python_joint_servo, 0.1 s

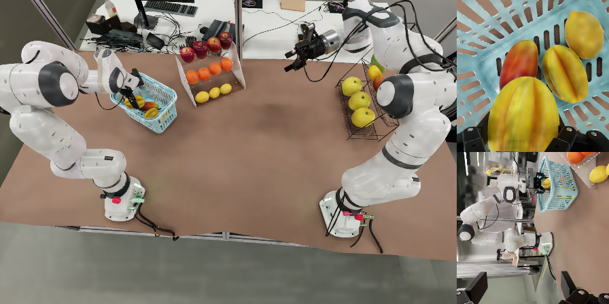R joints 1 18 5 -99 68 82 -35, 510 -202 407, -42 87 -25, 18 -20 -96, 89. L joints 4 0 0 -146 1 150 61, 467 569 117, 6 1 -100, -84 -54 -6, 75. Camera -286 2 1112, 44 2 -90, 7 -100 1
right.servo_j([0.023, 0.307, 0.086, -1.726, 1.184, 1.423, -0.618])
right.gripper.move(0.089)
left.servo_j([0.067, 0.001, 0.000, -2.557, 0.017, 2.618, 1.064])
left.gripper.move(0.075)

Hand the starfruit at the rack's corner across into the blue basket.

left.servo_j([0.062, 0.082, -0.003, -2.546, 0.015, 2.680, 1.031])
left.gripper.move(0.035)
